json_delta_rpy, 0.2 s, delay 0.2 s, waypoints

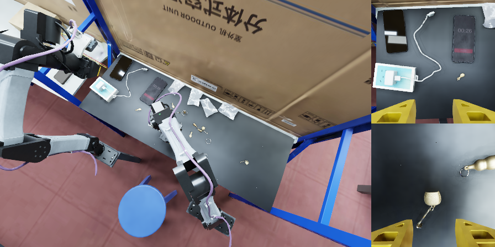R 231 11 44, -1 -11 -99, 100 -6 0, 30. L 275 350 322, 49 -2 -87, -3 -100 0, 25. Camera 108 -114 847, 25 12 -96, 47 -88 1

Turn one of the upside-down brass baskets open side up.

{"right": {"position": {"x": -2.7, "y": 0.8, "z": -10.0}, "rotation": {"roll": -13.3, "pitch": 1.0, "yaw": 1.1}}, "left": {"position": {"x": -0.1, "y": -0.6, "z": 0.1}, "rotation": {"roll": 0.2, "pitch": -0.2, "yaw": 0.1}, "grip": 0.28}}
